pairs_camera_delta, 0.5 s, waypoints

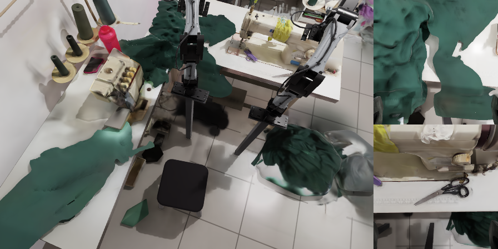R 585 -385 957, 16 -10 98, 94 32 -12, 98. L 37 -558 1041, 10 -7 99, 97 23 -8, 98. Camera 1060, 0 -38 -93

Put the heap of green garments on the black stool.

L: position x=-139 y=+12 z=-9 rotation rx=+1.8 ry=-11.8 rz=-30.6 grip=-5
